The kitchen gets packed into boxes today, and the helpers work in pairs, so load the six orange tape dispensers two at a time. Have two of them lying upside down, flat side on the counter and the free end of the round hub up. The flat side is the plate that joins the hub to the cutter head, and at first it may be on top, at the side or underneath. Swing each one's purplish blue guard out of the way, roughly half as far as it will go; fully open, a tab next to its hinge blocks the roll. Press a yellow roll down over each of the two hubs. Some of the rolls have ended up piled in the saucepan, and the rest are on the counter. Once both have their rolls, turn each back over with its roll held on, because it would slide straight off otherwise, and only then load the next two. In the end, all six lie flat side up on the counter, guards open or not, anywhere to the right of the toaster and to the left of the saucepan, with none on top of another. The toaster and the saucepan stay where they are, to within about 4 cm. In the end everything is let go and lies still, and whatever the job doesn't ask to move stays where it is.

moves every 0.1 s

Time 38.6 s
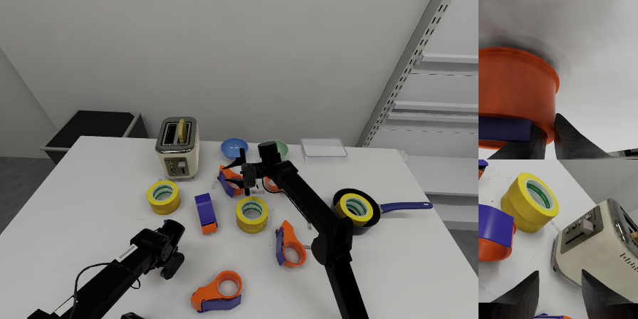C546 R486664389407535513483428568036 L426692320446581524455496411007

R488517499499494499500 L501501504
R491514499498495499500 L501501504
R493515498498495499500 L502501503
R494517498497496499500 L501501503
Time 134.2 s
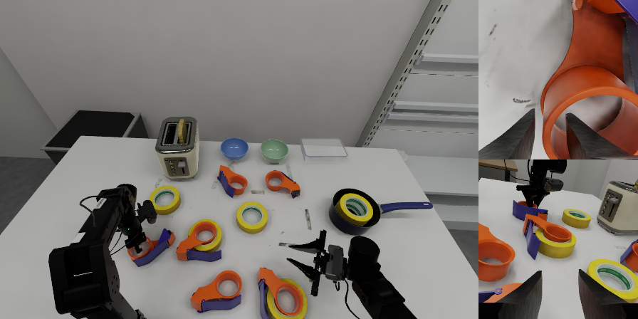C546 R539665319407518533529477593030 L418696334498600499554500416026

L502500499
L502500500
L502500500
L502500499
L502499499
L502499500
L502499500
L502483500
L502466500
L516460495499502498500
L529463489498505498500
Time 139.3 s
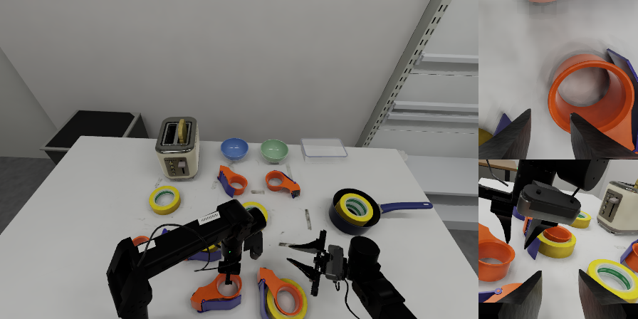C546 R539665319407518533529477593030 L498684312496599486495486401032

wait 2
L499510497498500500500
L498521496497501500500
L498527495
L500527496
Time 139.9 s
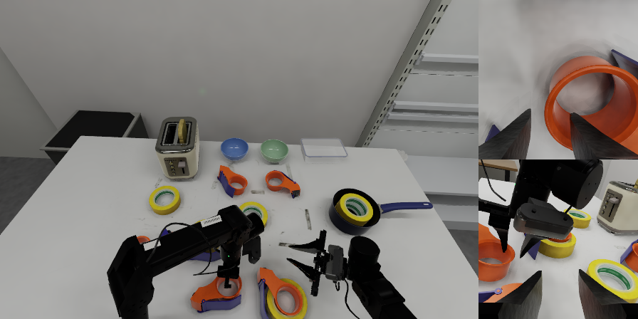C546 R539665319407518533529477593030 L497690311496599484496483401032

L501520497
L502513498
L501507499500500500468
L501504499500500500468
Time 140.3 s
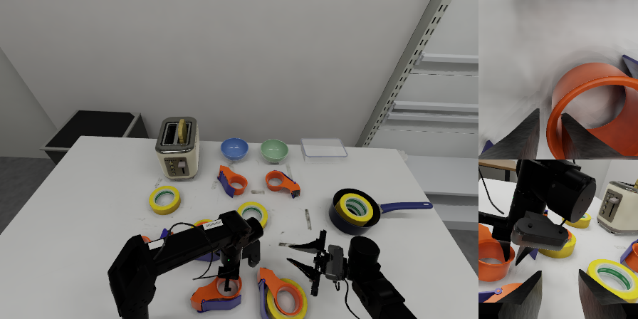C546 R539665319407518533529477593030 L497696310496599484495484401013

L500502499500500500482
L499501499500501500494
L499501499500501501494
L499502499500501501494
L500487499500500499494
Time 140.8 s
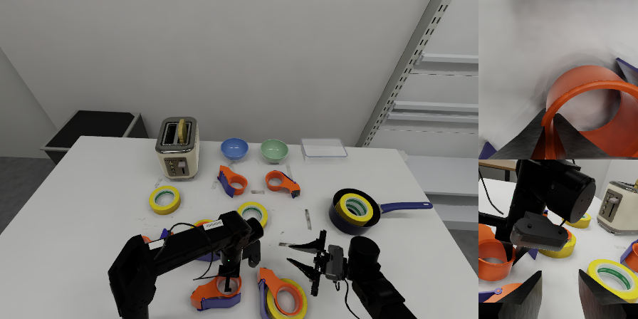C546 R539665319407518533529477593030 L498696310496599484495484401007

L500471500499499497494
L500469499499499497494
L501474500497497491494
L503480501494495485494
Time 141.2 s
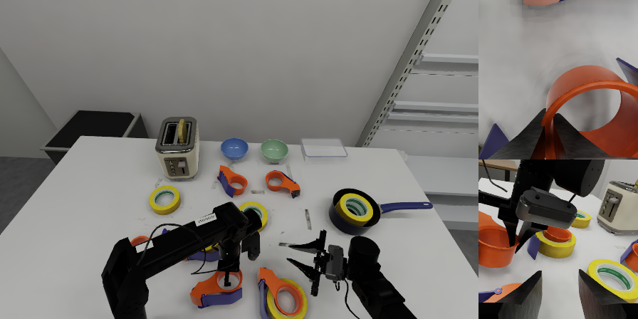C546 R539665319407518533529477593030 L498686311505598482498482402007

L505482504494493481494
L508484504494493479494
L508487502494493479494
L509487502494493479494
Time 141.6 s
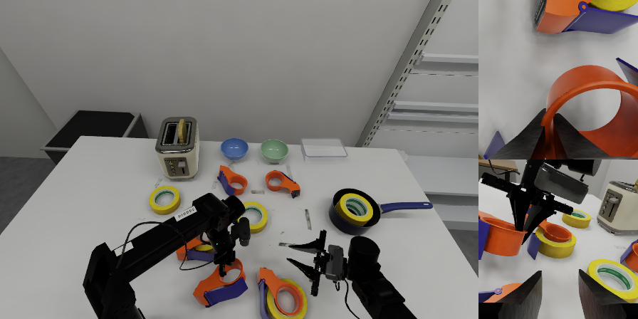C546 R539665319407518533529477593030 L500681313531592477504474403007

L509486503494493478494
L510486504494493478494
R497495501508497499500 L509485504495493478494
R493490502516494499500 L510484504495493478494
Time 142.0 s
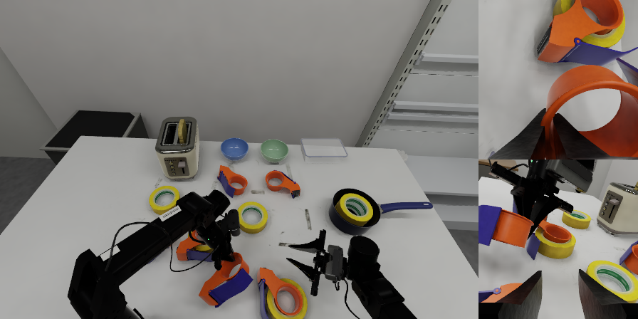C546 R539665319407517533527473592030 L502677315555580475507466406007

R490486502521492500500 L510484504494493477494
R490483502522491500500 L510484504494492477494
R490482502522491500500 L509483504494492477494
R490483502522491500500 L510481505495492477494
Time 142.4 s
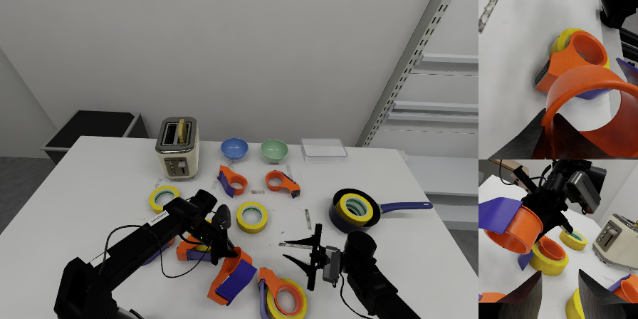C546 R535659320404510526518450585030 L505673317576561478508457410007

R490484502522491500500 L509481506495493477494
R490484502523491500500 L509480506495493477494
R491484501522491500500 L508480506495493477494
R491485501522491500500 L508479506495493477494
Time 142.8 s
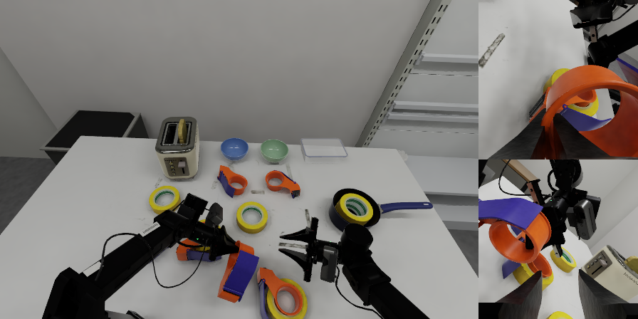C546 R531654321402504517509429570030 L507668319591537484506449414007

R490485501522491500500 L508479507496492477494
R490486501522492500500 L508478507496492477494
R490486501521492500500 L507476508496493477494
R491486502521491500500 L506475508497493477494
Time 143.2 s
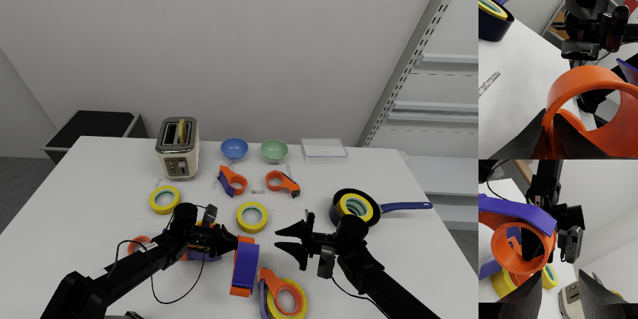C546 R528649322400501509504414551030 L509665322599514492502442419007

R494492501513494500500 L503480504499495485494
R498497499506497500500 L501485502501497492494
L500492501501499497494
L500497500
